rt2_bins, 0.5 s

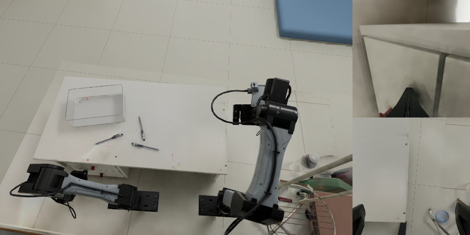R 278 -229 577, 48 1 -88, 4 -100 1, 98. L 136 492 118, 72 3 -70, 70 -1 72, 0. Camera -104 16 1258, 46 2 -89, 6 -100 1

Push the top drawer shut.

0 128 128 128 128 128 128 0 102 127 137 129 130 128 255
